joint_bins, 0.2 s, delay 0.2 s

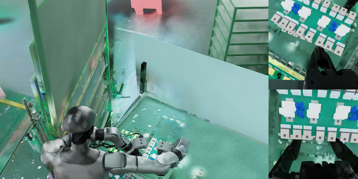R joints -35 -72 27 45 15 -24 82, 234 -325 13, 7 40 -92, 98 -19 -1, 74. L joints -92 -7 -74 35 -74 50 3, 234 -205 18, 12 -59 -80, -98 -22 1, 0. Camera -781 -341 1337, 75 13 -65, 17 -99 0

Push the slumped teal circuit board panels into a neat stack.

128 128 128 127 128 129 128 229 128 128 127 128 129 127 126 0
